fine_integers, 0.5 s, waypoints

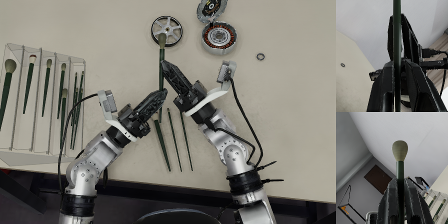R 403 -4 230, 69 58 44, 63 -18 -75, 9. L 361 6 195, 55 -76 33, -66 -17 73, 13. Camera 0 4 849, 44 -1 -90, -7 -100 -2
40310,-437,23043,-12022,1752,-12823,877,36096,636,19531,13177,-383,11326,1280

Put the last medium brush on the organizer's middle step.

40314,-451,23133,-11997,1753,-12849,2468,36192,542,19312,13321,-375,11384,0
